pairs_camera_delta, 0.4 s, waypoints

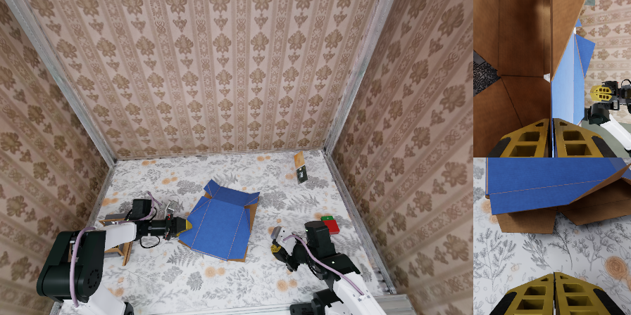R 132 314 765, -68 15 72, 48 -65 59, 0. L -182 263 843, 93 9 37, 35 -57 -74, 3. Camera 896, -1 -67 -74

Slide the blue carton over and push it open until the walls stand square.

R: position x=+0 y=+0 z=+0 | L: position x=-6 y=+56 z=-59 rotation rx=+0.3 ry=+4.3 rz=+1.8 grip=-3
